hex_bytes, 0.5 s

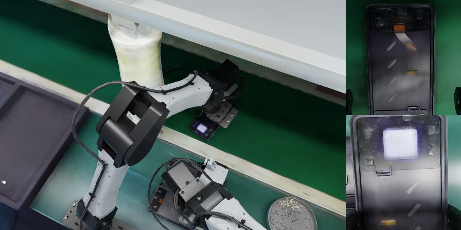R 78 755 177, 13 93 33, 91 2 -42, 80. L 130 783 453, 20 94 26, 78 0 -62, 98. Camera 825, 0 87 49, 100 0 0

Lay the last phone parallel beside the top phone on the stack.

79A8558A47AA7D17F85777B57F68EC7FC7C27FF000
